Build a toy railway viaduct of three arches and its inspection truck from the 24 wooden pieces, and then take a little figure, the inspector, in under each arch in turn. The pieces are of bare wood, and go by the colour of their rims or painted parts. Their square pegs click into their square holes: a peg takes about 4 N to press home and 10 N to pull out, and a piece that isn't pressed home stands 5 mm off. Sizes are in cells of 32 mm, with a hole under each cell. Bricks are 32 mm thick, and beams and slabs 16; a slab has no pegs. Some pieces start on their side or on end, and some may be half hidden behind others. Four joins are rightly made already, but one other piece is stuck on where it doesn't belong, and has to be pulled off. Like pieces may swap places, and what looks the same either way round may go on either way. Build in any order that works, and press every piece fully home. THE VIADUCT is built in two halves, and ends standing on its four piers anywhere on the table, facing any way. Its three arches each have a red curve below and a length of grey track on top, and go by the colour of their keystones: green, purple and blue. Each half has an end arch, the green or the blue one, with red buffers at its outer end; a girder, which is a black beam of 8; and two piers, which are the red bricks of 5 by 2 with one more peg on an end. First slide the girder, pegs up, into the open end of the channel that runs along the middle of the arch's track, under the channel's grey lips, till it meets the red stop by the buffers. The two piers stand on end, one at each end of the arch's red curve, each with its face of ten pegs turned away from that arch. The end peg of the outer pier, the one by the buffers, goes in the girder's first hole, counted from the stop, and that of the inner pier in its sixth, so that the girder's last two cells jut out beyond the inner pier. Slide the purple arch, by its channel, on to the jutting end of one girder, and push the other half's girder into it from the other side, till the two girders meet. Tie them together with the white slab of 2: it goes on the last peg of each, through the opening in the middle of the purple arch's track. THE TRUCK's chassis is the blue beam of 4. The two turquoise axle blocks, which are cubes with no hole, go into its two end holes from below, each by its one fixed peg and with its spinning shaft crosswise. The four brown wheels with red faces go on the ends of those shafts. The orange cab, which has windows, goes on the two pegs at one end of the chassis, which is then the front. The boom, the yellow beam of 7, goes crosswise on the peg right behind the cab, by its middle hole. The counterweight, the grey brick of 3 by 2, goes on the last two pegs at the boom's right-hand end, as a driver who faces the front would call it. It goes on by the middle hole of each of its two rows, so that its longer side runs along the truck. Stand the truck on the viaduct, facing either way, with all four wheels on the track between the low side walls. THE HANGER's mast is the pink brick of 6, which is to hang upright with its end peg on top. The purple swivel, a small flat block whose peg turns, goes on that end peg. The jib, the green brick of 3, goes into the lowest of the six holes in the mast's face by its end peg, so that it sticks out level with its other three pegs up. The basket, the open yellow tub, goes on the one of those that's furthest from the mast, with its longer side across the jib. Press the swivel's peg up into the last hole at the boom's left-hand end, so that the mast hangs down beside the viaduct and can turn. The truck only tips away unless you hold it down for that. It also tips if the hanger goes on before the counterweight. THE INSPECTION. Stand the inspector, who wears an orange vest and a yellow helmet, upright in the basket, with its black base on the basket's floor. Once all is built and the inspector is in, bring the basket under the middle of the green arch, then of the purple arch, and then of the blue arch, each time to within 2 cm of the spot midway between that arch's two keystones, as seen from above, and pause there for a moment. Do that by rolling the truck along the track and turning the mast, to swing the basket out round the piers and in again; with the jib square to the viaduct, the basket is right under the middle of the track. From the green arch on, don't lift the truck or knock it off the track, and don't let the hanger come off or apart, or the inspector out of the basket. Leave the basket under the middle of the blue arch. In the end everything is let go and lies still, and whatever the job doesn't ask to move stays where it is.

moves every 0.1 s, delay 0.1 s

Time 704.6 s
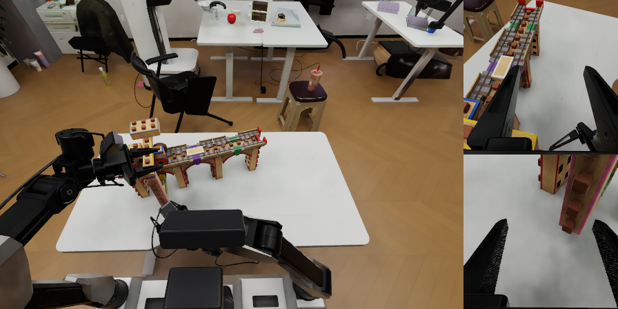C551 R439678328426527561564500577075 L452618341586522546546501411056

R503499496500495500500
R503500500
R501500500
hold
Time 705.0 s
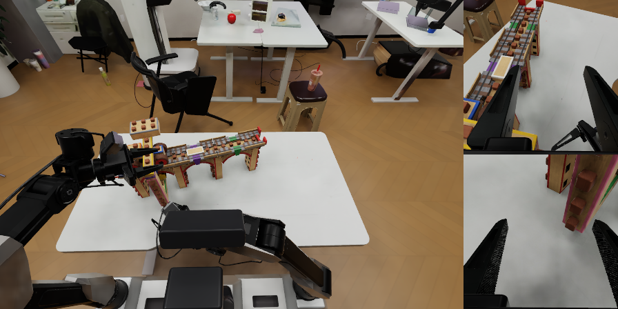C551 R440678327423527557560501580075 L452618341586522546546501411056

hold
hold
hold
hold
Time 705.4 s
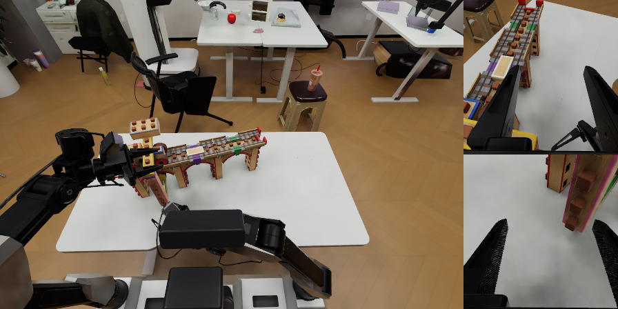C551 R440678327423527557560501580075 L452618341586522546546501411056

hold
hold
hold
hold
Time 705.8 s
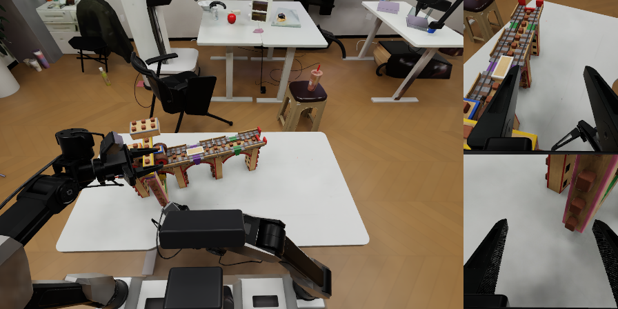C551 R440678327423527557560501580075 L452618341586522546546501411056

hold
hold
hold
hold
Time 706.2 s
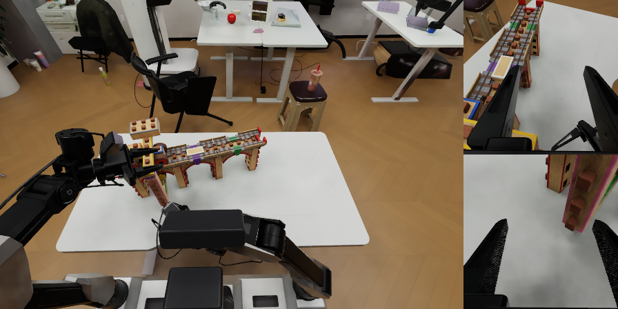C551 R440678327423527557560501580075 L452618341586522546546501411056

done
